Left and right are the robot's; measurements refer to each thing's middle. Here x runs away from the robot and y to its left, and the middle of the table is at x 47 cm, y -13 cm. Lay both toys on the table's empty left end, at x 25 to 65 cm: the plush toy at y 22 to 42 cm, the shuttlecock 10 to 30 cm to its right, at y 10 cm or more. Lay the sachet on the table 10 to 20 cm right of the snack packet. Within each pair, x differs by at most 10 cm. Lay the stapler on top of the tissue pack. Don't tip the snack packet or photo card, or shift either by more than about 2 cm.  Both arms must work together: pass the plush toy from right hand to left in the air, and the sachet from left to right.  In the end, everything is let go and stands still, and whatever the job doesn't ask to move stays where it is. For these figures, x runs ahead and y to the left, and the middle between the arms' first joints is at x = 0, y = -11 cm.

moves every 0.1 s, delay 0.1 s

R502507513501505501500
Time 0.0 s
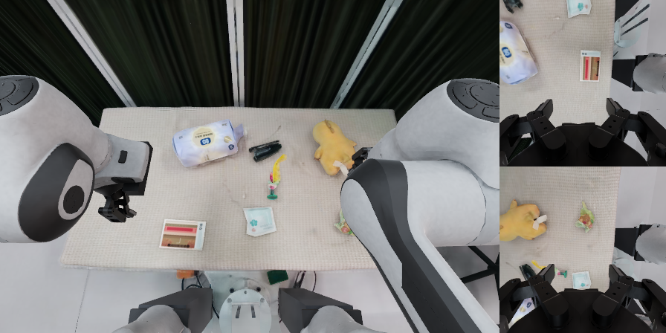C567 R563635290501600499502499400085e563548175 L439635291500600498498498400085e437549173

R504514525501511502500
R508525544501517503500
R509530554502521503500
R509531560503522503500
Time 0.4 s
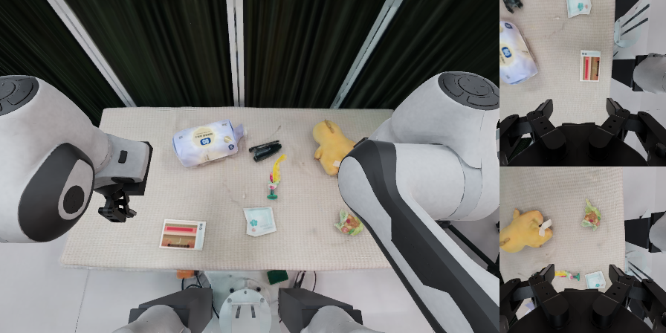C567 R565644305497600502478501402085e562544190 L439635291500600498498498400085e437549173

R508531558503522504500
R508530558503523504500
R510531558503523504500
R509532558502523504500
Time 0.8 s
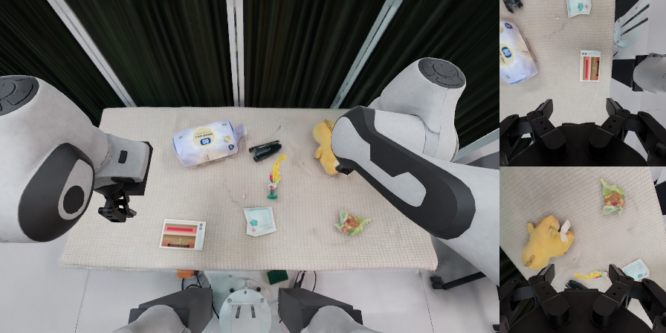C567 R569655326494600507450503413085e563542215 L439635291500600498498498400085e437549173

R508531559502523504500
R509530559503523504500
R509530559503523504500
R509530556503522503500
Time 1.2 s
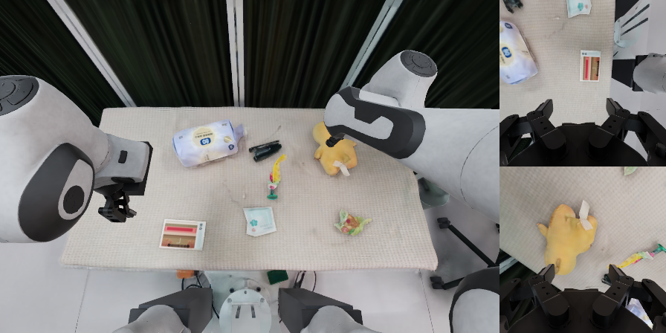C567 R573670352491599514421502439085e566549243 L439635291500600498498498400085e437549173

R509530556502521503500
R505522543502516503500
R504516531501511502500
R502505514501505501500
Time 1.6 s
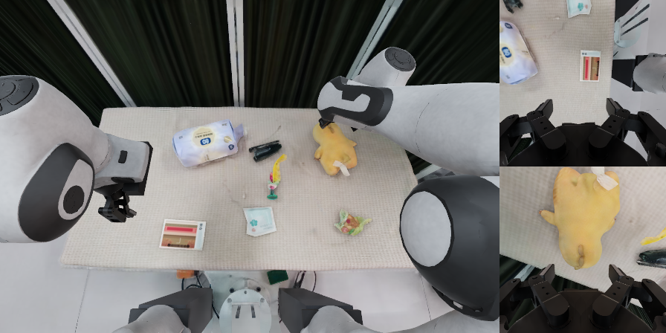C567 R575680369492598519409500458085e567558258 L439635291500600498498498400085e437549173

R500501505
hold
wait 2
R496509502500497500500
R492519504500495500500
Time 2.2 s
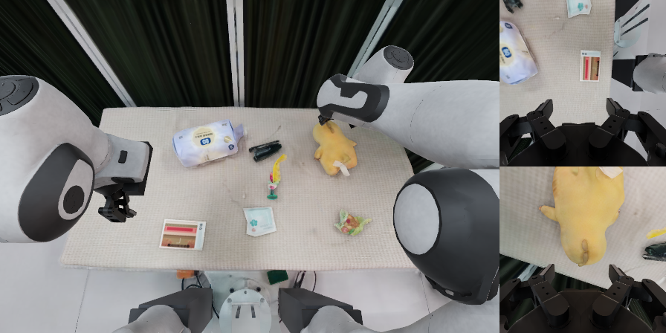C567 R575680372492598519408500460085e567560261 L439635291500600498498498400085e437549173

R490529507500495500500
R493532509500497500500
R496528509
R497525508
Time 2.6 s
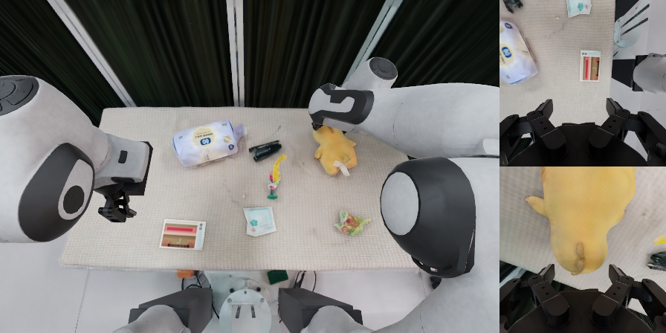C567 R572693374491598518411500455085e567566267 L439635291500600498498498400085e437549173

R497521506
R498518505
R499509504
R500504502
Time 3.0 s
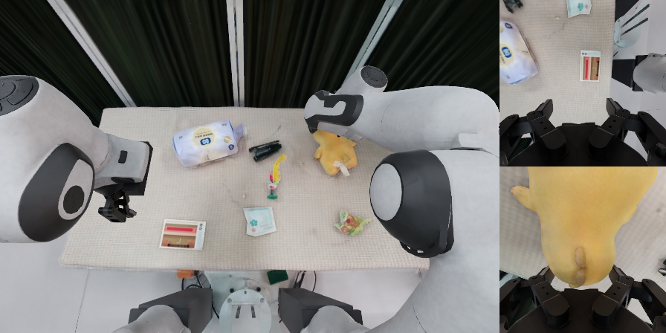C567 R571699375491598518411500455085e567570271 L439635291500600498498498400085e437549173

R500500501500500500460
R500499501500500500460
R500500500500500500461
R500501500500500500469
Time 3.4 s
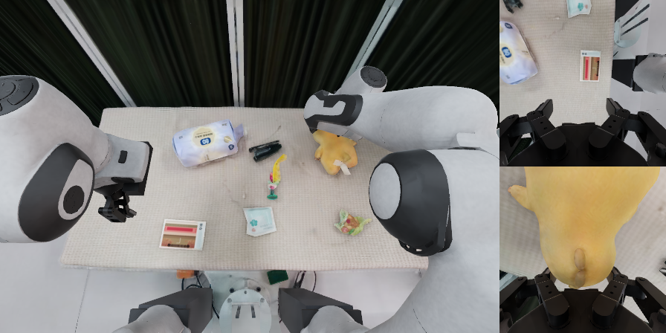C567 R571699375491598519411500455073e567570271 L439635291500600498498498400085e437549173

R500502500500500500470
R500501500500500500470
R499489499
R498476499500499500490
R487462492500493500490
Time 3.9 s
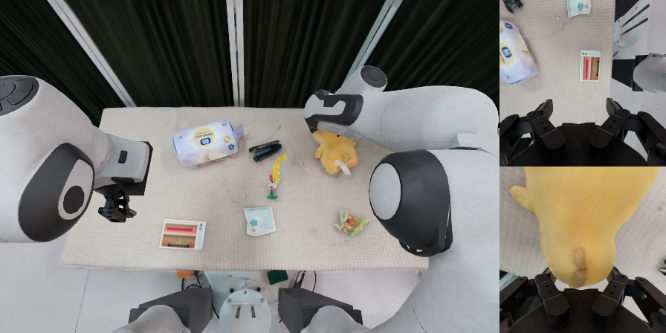C567 R571698375491598519411500455073e567569270 L439635291500600498498498400085e437549173

R477456484500488500490
R461467473500485500490
R452478468500482500490
R447486465500482500490 L507506505500500493500
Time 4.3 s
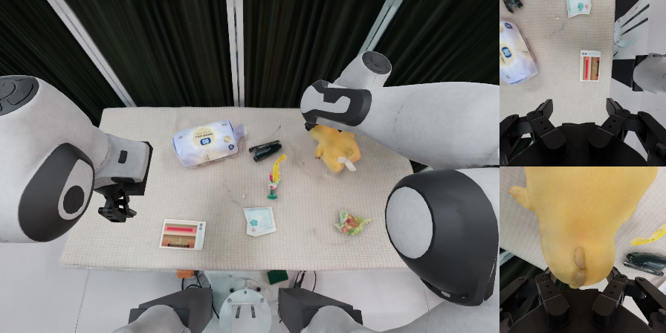C567 R559683368487598516421500439073e565559260 L439635291500600498498498400085e437549174

R448485467500482500490 L513511510500500487500
R449483467501482500490 L521521518500499477500
R448484466500482500490 L527525523500499472500
R448484466500482500490 L530527525500499469500
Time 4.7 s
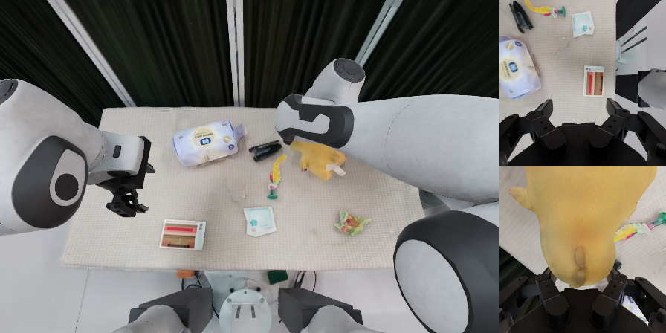C567 R534677352482598512444500417072e560552249 L447642297529596499499499400085e433546183

R449484466500482500490 L530526525500499470500
R449484467501482500490 L531524526500499469500
R449484466501482500490 L530524527500500469500
R449485467500482500490 L529525527501500469500
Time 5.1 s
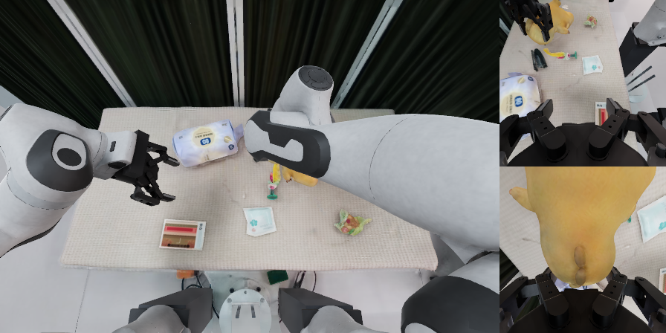C567 R512672337480598507469500405072e556548240 L459653306567574500500499400085e429543207

R449484467500482500490 L529524528501499469500
R451485469500483500490 L528523527501498470500
R453485469500484500490 L526523526500499471500
R465489477500488500490 L519517520500500478500
